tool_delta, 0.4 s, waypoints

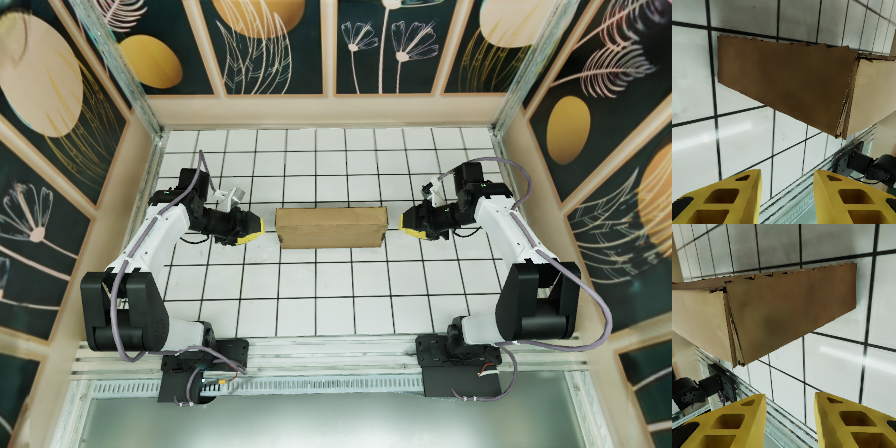R 179 792 432, -71 69 12, 70 72 -3, 26. L -183 794 419, 71 69 14, 69 -72 7, 26. Camera 951, 1 87 49, 100 -1 0

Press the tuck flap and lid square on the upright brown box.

R508501480499524495504 L511502477501524506504
